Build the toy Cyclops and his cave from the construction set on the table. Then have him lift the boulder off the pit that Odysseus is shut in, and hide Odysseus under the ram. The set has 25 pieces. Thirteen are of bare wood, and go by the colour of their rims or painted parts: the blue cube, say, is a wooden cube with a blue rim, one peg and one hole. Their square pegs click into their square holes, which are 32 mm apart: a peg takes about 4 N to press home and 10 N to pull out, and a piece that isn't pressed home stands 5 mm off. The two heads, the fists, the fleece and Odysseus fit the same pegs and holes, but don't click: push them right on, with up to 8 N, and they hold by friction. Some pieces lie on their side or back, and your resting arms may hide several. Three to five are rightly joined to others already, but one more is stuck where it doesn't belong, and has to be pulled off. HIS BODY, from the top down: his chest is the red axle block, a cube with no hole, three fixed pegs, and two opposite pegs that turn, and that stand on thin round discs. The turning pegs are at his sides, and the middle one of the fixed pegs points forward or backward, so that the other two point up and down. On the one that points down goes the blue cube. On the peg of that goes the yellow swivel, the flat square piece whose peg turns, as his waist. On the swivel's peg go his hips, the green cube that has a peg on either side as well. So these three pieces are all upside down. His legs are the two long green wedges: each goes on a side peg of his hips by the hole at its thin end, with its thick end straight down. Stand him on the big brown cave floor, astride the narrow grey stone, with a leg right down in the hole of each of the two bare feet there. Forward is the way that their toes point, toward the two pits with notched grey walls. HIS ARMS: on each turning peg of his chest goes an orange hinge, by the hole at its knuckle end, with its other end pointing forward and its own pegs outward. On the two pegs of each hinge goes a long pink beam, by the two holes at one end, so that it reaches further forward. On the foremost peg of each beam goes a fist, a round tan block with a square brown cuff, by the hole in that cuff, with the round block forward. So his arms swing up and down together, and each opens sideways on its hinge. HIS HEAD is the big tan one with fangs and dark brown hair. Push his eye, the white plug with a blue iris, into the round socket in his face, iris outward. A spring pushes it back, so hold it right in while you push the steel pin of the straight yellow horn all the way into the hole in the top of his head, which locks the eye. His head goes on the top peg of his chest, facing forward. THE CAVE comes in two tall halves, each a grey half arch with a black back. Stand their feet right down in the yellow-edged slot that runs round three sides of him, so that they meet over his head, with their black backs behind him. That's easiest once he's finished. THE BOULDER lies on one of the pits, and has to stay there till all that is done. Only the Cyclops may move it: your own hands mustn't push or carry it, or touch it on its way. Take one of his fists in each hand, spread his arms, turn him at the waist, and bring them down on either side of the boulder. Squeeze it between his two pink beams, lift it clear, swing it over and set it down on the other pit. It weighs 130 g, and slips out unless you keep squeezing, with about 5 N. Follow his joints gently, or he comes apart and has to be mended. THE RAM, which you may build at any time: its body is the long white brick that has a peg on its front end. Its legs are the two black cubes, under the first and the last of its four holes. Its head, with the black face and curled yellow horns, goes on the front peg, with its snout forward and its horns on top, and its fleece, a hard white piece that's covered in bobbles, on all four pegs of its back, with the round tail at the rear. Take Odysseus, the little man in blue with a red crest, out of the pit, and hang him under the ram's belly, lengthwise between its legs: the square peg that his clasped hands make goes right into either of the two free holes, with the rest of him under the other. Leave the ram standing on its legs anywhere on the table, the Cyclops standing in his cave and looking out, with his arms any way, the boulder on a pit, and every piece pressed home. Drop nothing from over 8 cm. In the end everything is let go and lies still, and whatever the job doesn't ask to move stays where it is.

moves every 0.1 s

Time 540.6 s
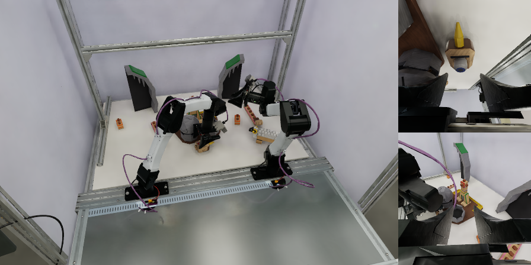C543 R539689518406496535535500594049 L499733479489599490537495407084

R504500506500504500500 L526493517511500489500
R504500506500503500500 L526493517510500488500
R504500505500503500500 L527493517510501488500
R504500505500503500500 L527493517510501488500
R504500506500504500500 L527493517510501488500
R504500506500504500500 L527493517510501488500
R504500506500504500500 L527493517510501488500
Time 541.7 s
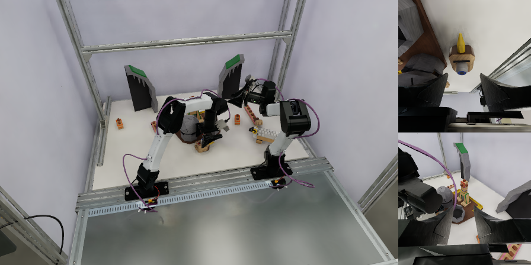C543 R539689518406496535535500594049 L502733481493600495536498407084

R504500505500503500500 L512493509505499493500
R504500505500503500500 L512493509505499493500
R504500505500503500500 L512493509505499493500
R503500505500503500500 L512493509505499493500
R502500504 L512493509505499493500
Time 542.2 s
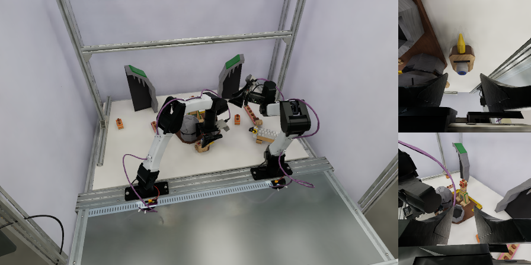C543 R539689519407496536536500593049 L503733481494600495536498407084

R501500503 L512493509505499494500
R501500503 L510493508504500494500
R501500502 L507494505503500495500
L505496503502500497500
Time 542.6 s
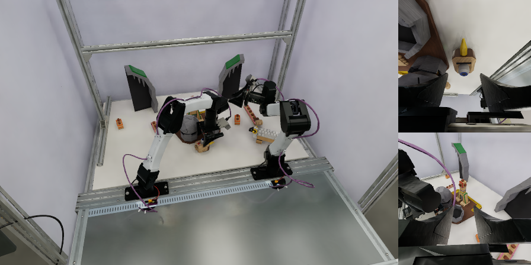C543 R539689519407496537537500593049 L505733483496600498537499407084

L504496502502500497500
L503496501502500497500
L503496501502500497500
L503496501
L502496500
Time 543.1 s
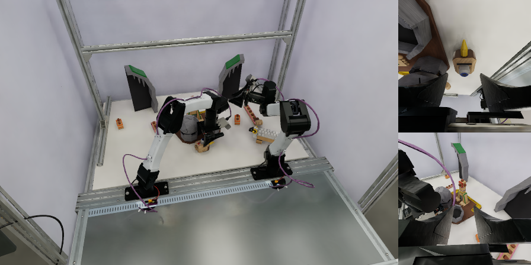C543 R540689519407496538538500593049 L505733483497600499537500407084

L502496500
L502496500
L502496500
L502496500
L502496500
L501502500
L501508500500500497500
L500514499
L500518498
